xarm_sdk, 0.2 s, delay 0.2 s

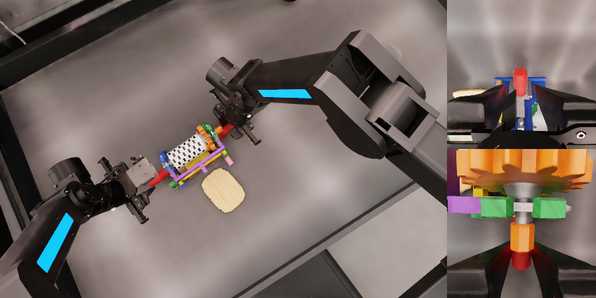R 455 -97 34, 0 26 -97, 100 2 0, 23. L 457 148 64, 2 -50 -87, 100 1 2, 39. Camera 298 22 767, 16 -11 -98, -58 -81 -1
right.set_servo_cartesian([454.9, -97.3, 34.2, 179.9, -15.2, 91.4])
right.set_gripper_position(228)
left.set_servo_cartesian([457.0, 148.1, 64.5, 178.8, 30.1, 89.7])
left.set_gripper_position(398)

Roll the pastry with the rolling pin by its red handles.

right.set_servo_cartesian([455.2, -97.2, 34.3, 179.8, -15.2, 91.5])
right.set_gripper_position(0)
left.set_servo_cartesian([454.6, 143.7, 61.7, 179.4, 30.5, 89.8])
left.set_gripper_position(404)
